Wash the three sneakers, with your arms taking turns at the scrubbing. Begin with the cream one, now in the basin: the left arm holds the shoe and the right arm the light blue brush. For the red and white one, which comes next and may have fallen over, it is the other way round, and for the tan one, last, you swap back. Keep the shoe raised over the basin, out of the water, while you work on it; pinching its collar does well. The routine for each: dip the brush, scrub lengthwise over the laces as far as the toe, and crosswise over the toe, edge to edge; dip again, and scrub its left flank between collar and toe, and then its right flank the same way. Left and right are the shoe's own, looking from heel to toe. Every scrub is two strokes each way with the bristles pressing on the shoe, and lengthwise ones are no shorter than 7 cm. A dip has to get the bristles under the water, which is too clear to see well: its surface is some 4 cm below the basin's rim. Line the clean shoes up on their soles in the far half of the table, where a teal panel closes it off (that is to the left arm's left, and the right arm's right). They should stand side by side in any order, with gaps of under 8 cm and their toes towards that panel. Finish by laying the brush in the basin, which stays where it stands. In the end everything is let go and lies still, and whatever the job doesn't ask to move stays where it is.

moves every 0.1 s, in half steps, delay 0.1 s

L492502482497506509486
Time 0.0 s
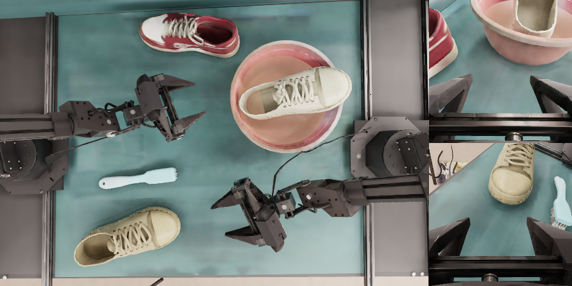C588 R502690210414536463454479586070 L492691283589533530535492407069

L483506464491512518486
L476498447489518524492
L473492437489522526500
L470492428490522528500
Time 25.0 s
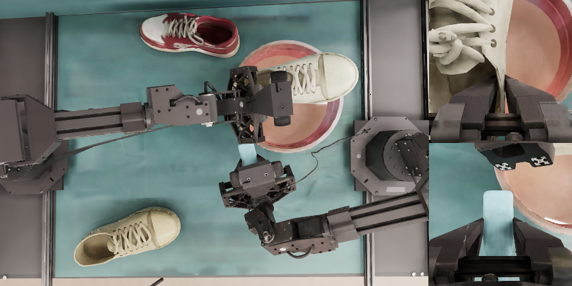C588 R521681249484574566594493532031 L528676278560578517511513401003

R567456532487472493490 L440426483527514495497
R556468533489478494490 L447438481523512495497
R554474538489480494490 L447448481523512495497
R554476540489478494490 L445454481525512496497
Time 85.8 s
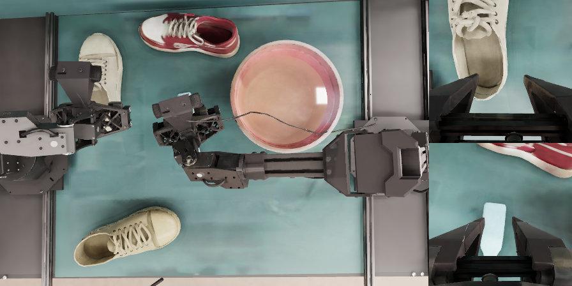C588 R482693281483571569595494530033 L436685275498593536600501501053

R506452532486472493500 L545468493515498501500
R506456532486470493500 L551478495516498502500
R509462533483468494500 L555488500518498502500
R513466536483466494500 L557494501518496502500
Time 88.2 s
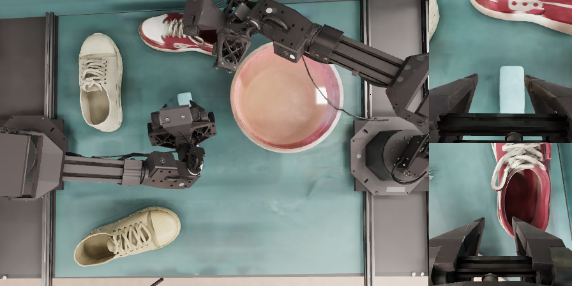C588 R501688315467594507517499598033 L478696282486559579599501517055

R500492511496492505500 L526498499508500496500
R497490508498494506500 L522496499508500496500
R492490504498496506500 L518494498506502496500
R489490500498498506500 L512492496
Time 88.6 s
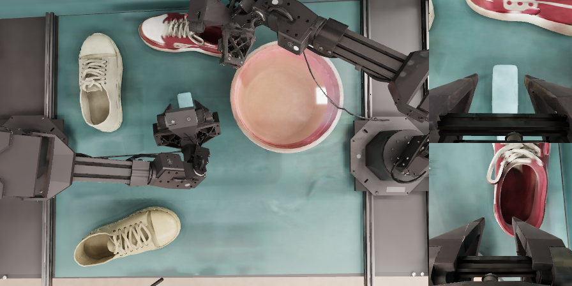C588 R503688317467594503512501599033 L480698282485557581598501518055

R487490500 L510490495
R487490502 L511490493
R489492502 L511490493
R489494502 L508490494
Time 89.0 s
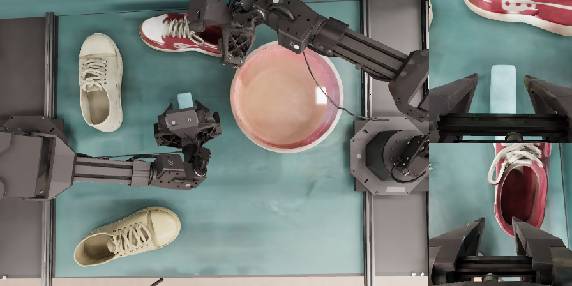C588 R502687317466594502511502599033 L481697282486556581599500517055

R493498502 L505494498
L502496501
hold
hold
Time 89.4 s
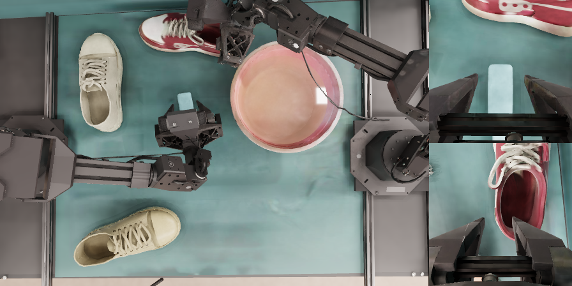C588 R501687317465594502511502599033 L482697281487556582599499517055

hold
R491526501 L500516500
R482546502502502501500 L497532501
R485542499 L497530501
R486538497 L496532501
R486540493 L493532502
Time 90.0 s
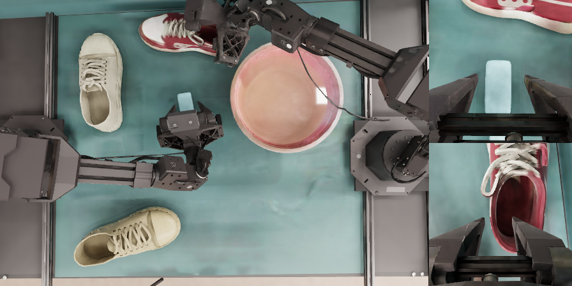C588 R500692319464593503512501599033 L482699281488556582599497517055

R486542491 L493532502
R487530489 L491526501
R487522489 L493524502
R488518492 L490522503
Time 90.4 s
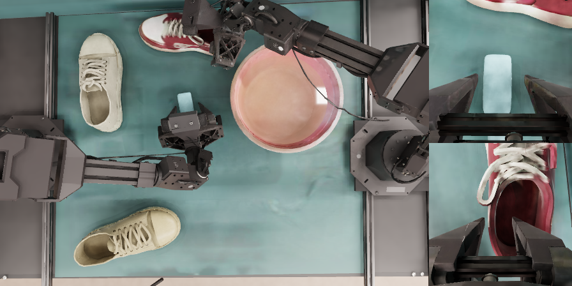C588 R498698319465594503512501599033 L483703281488556582599497517055

R486516491 L490520503
R488514492 L490518503
R490512492 L490518503
R491514490 L489518502
